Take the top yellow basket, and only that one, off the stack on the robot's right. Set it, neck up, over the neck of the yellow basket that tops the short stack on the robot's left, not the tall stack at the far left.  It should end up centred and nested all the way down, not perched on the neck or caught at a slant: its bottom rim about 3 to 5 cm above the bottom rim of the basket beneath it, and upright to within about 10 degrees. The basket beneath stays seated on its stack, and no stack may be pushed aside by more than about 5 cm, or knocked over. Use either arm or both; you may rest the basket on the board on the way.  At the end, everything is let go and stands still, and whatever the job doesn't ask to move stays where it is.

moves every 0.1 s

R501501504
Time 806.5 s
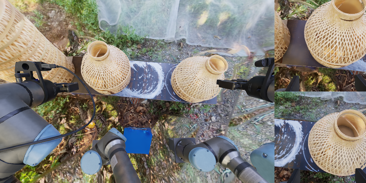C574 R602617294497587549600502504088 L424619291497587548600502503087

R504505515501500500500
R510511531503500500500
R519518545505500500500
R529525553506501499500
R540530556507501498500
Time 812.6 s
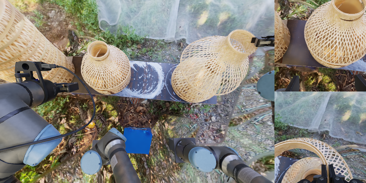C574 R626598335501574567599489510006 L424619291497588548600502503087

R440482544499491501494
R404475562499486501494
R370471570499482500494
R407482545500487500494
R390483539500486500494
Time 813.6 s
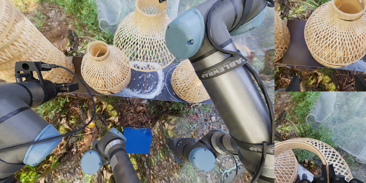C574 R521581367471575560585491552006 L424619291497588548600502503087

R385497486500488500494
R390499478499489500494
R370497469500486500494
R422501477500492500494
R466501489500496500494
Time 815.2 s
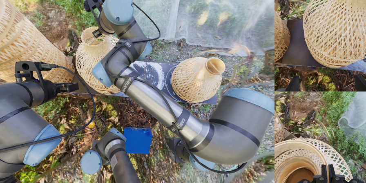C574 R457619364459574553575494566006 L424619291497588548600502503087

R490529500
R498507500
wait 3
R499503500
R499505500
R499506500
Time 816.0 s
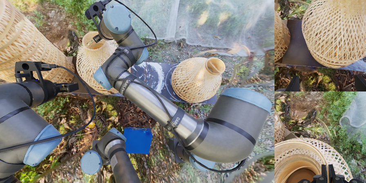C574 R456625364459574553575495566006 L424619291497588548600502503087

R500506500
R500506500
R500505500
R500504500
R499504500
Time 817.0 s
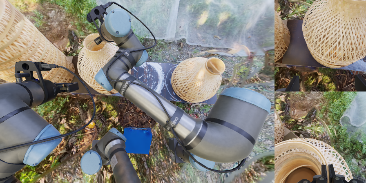C574 R455628364459574553575495566006 L424619291497588548600502503087

R500503500
R500504500
R500504500
R499504500
R499503500
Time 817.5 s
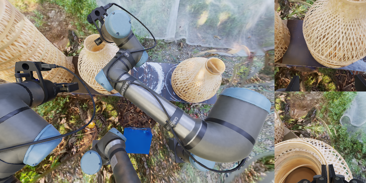C574 R455629364459574553575495566006 L424619291497588548600502503087

R499503500
R500502500
hold
hold
hold
R500500500500500501538
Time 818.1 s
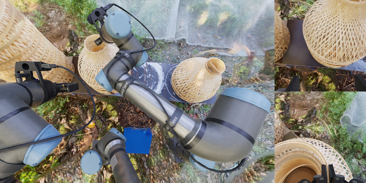C574 R455630363459574553575495566006 L424619291497588548600502503087

R500499500500500501538
R501496499499500500540
R502492499500500500540
R502487498500500500540
R502484497500500501540
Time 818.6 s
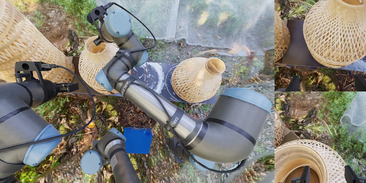C574 R456628363459574553575495566066 L424619291497588548600502503087

R502487497500500500528
R502486497500500500514
R502485497
R503480497
R503481496
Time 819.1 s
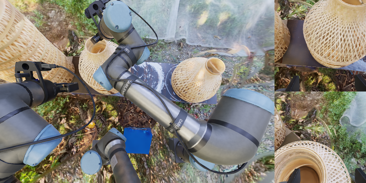C574 R457622362459575552575495566087 L424619291497588548600502503087

R502486497
R502487497
R502485498
R503480497
R502480496
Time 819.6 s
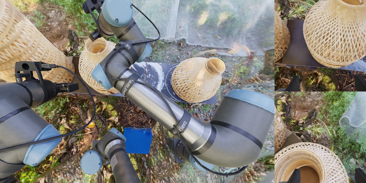C574 R458616361459575552575495566087 L424619291497588548600502503087

R502486497
R501493498
R501497500
R500497500
R500497500
R500497500
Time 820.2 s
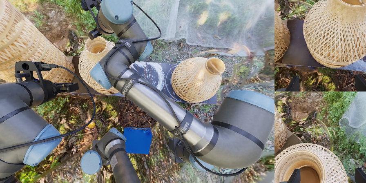C574 R458614360459575553575495566087 L424619291497587548600502503087

R501499499
hold
hold
hold
hold
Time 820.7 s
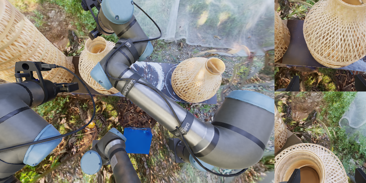C574 R458613360459574553575495566087 L424619291497587548600502503087

hold
hold
hold
hold
hold
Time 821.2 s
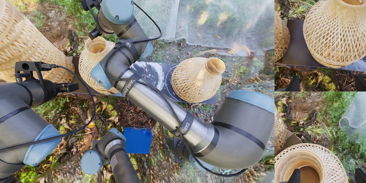C574 R458613360459574553575495566087 L424619291497587548600502503087

hold
hold
hold
hold
hold
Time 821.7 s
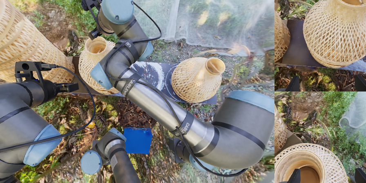C574 R458613360459574553575495566087 L424619291497587548600502503087

done
